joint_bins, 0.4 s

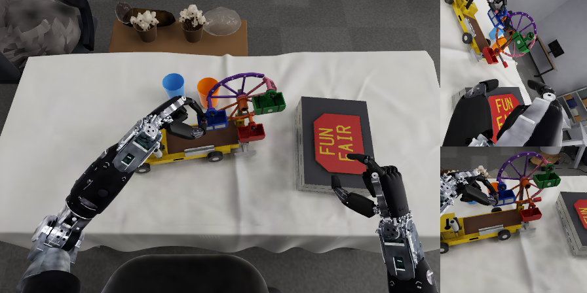R joints 10 -35 -11 -125 15 -5 3, 322 -280 202, 77 59 -22, 51 -37 78, 47, tips 28 6 146, 17 74 142, 2 26 75, -14 30 76, -32 34 79. L joints -55 28 -31 -85 1 48 -21, 454 10 170, 14 -83 -54, 99 13 5, 12, tips -16 31 138, -5 67 135, 6 33 70, 22 35 69, 39 39 69. Camera 112 -23 772, 42 0 -91, -1 -100 0

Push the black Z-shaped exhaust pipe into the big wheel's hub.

124 126 137 118 144 129 126 129 128 128 128 128 128 128 128 128 128 128 128 128 128 128 128 128 129 128 128 128 128 128 55 128 128 128 128 130 129 128 128 128 128 128 128 128 128 128
